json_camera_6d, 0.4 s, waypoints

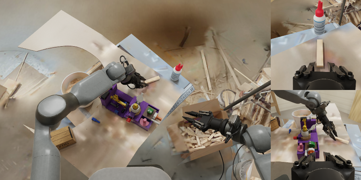R 227 114 980, -70 -18 69, 55 -74 37, 25. L 62 -43 1252, 57 10 81, 40 83 -38, 36. Camera 1113, 1 -44 -90
{"right": {"position": [0.227, 0.114, 0.980], "rotation": [-0.444, -0.644, -0.623, 0.553, -0.744, 0.375], "gripper": 0.025}, "left": {"position": [0.062, -0.043, 1.252], "rotation": [0.719, -0.542, -0.434, 0.397, 0.834, -0.384], "gripper": 0.036}}

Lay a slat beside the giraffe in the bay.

{"right": {"position": [0.227, 0.114, 0.980], "rotation": [-0.445, -0.644, -0.622, 0.555, -0.744, 0.373], "gripper": 0.025}, "left": {"position": [0.060, -0.049, 1.255], "rotation": [0.719, -0.539, -0.439, 0.397, 0.837, -0.376], "gripper": 0.000}}
